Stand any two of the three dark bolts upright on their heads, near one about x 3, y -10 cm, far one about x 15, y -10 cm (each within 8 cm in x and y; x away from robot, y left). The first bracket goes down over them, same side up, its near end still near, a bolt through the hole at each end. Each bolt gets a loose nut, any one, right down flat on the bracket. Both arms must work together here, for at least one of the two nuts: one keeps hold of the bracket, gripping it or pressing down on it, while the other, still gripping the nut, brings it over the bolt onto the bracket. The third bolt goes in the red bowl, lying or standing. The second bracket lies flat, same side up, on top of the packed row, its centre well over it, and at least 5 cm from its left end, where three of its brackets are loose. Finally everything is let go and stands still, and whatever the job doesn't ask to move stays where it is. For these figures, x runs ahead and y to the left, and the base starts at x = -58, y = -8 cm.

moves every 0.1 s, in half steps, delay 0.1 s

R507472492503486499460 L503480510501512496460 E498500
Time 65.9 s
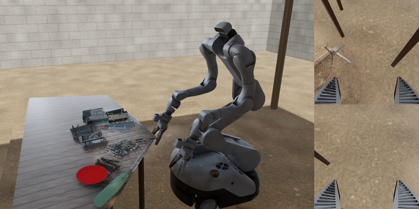C520 R492769765455588488466496594119e604662791 L523764648453586482470503595118e642661678 E500539

R513444486504470495460 L506458519500524494460
R514432490506464494460 L510448514498530493460
R510430495508464494460 L514450513499530491460
R509428493508464496460 L515450512499528491460
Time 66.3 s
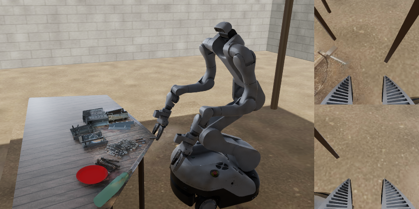C520 R495758761462590481447496585053e601662800 L524756653454588491486503599053e643659670 E500539

R509430493506464496472 L508446513501528492476
R510426489506470496486 L508446513501530492491
R508422490503472499500 L507446511498530493500
R505450491503486497500 L504468501497516497500
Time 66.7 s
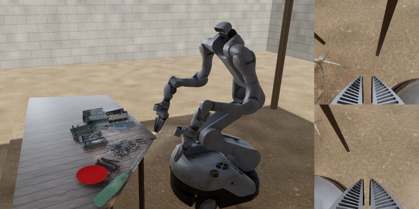C520 R497743758470592475429496570012e592661813 L527746659458591502508502600018e642654656 E500539

R507444487508498494500e374446594 L506460506498514493500
R512416477512504491500e345436581 L514444522502522494500
R507420492513506494500e358436573 L504456506497512490500
R515392486514508490500e350438547 L513452500493506483500e422384371
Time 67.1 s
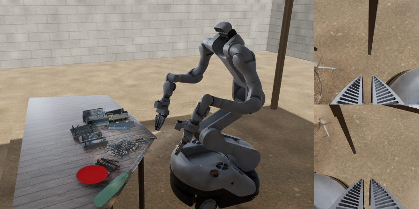C520 R498737752472592472426498567012e582657822 L528737664461592509521499598018e640647644 E500539

R521366476517510487500e325410553 L522428503491508476500e399364371
R522350461517514487500e264328587 L539398503491512471500e386340371
R519340464520520486500e224254586 L554376502490516467500e379324379
R504350506525544483500e216194568 L570362495489516464500e382322395
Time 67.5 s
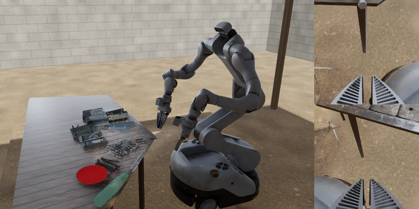C520 R504726736476591468422501562012e564649826 L529732671467594512527497596018e630635631 E500539

R481370559532570481500e236160535 L581350486488514462500e385316409
R465408613536576483500e295194530 L569372473488508468500e411340429
R447436653539578484500e347230531 L552398459487502476500e436366446
R427454672539574490500e391268532 L531424454488498485500e458394462
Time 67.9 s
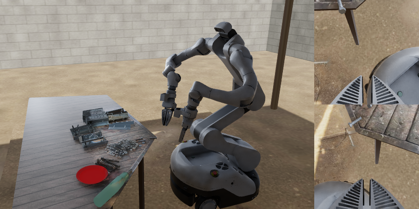C520 R513712718481592465421507560012e538628828 L538720676481597513534494594018e618620621 E500539

R418462656533562497500e429312528 L502452458491496495500e478430478
R421462617522546503500e457362521 L481476474495498502500
R436442539511542506500e455388484 L508462501496492492500
R462430468502538505500 L537440515494484481500
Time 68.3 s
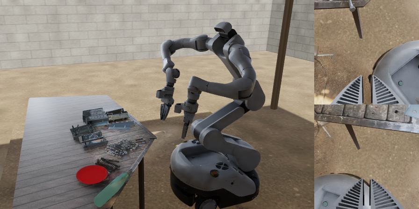C520 R508709739480597488442499582012e525602829 L543713672489599509533496594018e611605617 E500539

R483432445501534504500 L511404498488478485500e407302493
R489436447501534504500 L511384498484474484500e402280515
R489458464499518504500 L502402488487478489500e428322517
R491482484 L494422475487482495500e457364515
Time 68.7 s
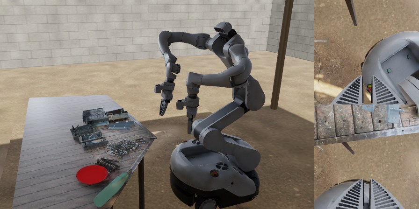C520 R506698732478597494465497593012e516585817 L551707678501600507527493596018e600587616 E500539

Re498488493 L479444469489486502500e482412510
Re498490493 L459464484495496509500
L490490499
hold
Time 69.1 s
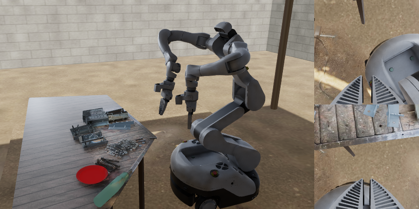C520 R506697730477597494465497594012e515582815 L549699674501600502520498598018e595572618 E500539

hold
hold
hold
hold
hold
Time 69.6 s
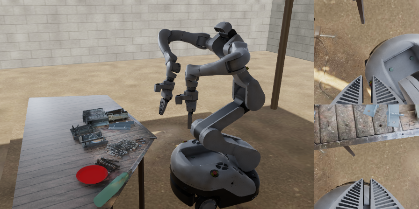C520 R506697731477597494465497594012e514582814 L549698674501600502520498598018e595572618 E500539

B505498501
B509497501
B514495500
B518494500
B520493500
B521493500
B521493500
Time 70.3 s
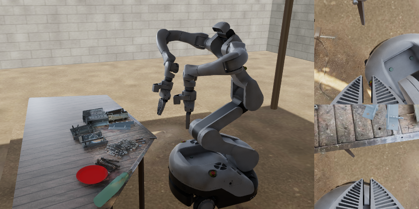C520 R502697730477597494465497594012e511582814 L546698674502600502520498598018e591572617 E500539

B521493500
B520492500
B520492500
B520492500
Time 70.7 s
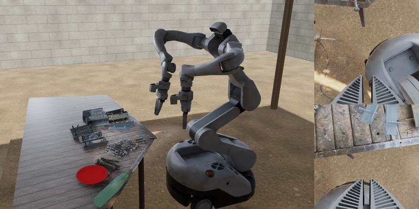C520 R497697730477597494465497594012e506582814 L541698674502600502520498598018e586572617 E500539

B521493500
B521493500
B521493500
B521493501
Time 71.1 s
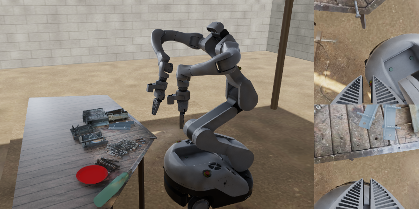C520 R492697730477597494465497594012e501582814 L536698674502600502520498598018e582572617 E500539

B521492500
B520492500
B520492500
B520492500
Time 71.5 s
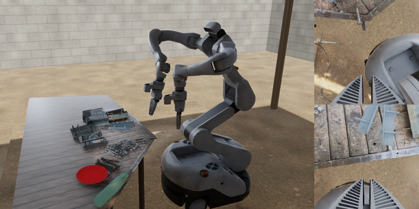C520 R488697730477597494465497594012e496582814 L531698674502600502520498598018e577572617 E500539

B521493500
B521493500
B521493500
B521493500
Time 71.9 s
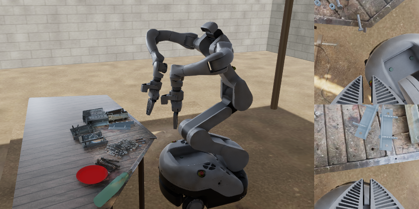C520 R483697730477597494465497594012e492582814 L526698674502600502520498598018e572572617 E500539

B521492500
B520492500
B520492500
B520492500
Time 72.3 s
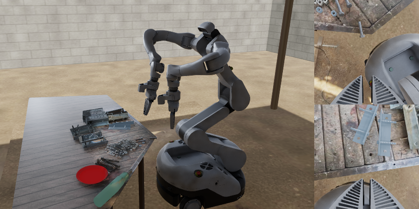C520 R478697730477597494465497594012e487582814 L521698674502600502520498598018e567572617 E500539

B521493500
B521493500
B521493500
B521493500
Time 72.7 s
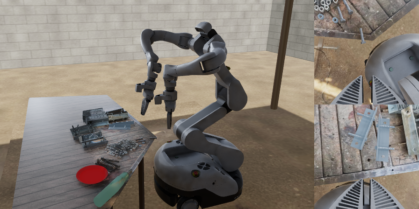C520 R473697730477597494465497594012e482582814 L517698674502600502520498598018e562572617 E500539

B521492500
B520492500
B520492500
B520492500
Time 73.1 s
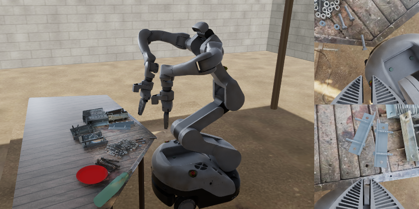C520 R468697730477597494465497594012e477582814 L512698674502600502520498598018e557572617 E500539

B521493500
B521493500
B521493500
B521493500
